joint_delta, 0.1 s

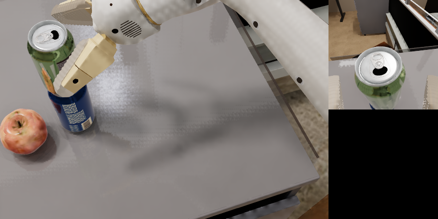R joints 3 22 21 57 43 69 -62, 612 37 199, 14 85 -50, 99 -17 0, 127. Camera 192 10 675, 49 -17 -85, -32 -95 0

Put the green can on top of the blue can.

R484507476457514550502501
